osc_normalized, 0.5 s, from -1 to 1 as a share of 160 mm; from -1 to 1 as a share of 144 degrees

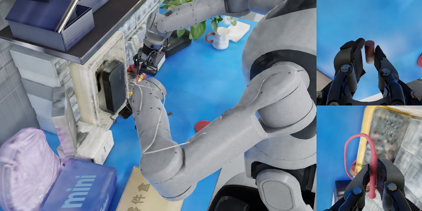R 582 -131 93, 31 26 -92, 84 38 39, 9. L 367 137 67, 4 -22 -98, -23 -95 20, 13. Camera 13 801 955, 32 -64 -70, -89 -45 0

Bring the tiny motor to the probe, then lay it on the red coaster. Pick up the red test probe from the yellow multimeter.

[-0.201, -0.138, 0.088, 0.083, 0.094, -0.146, 1.00, 0.033, -0.566, 0.162, -0.104, -0.013, 0.034, 1.00]
